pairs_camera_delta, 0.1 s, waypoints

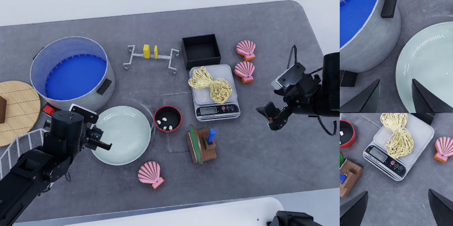R 252 -29 611, -36 -5 93, 74 -62 26, 70. L -237 35 693, -2 -30 95, 90 40 15, 35. Camera 763, -2 -40 -92

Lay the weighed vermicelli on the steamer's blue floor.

R: position x=+0 y=+0 z=+0 rotation rx=+0.0 ry=-0.1 rz=-0.1 grip=+2 | L: position x=+112 y=-58 z=+28 rotation rx=+4.6 ry=-2.4 rz=+32.5 grip=+2
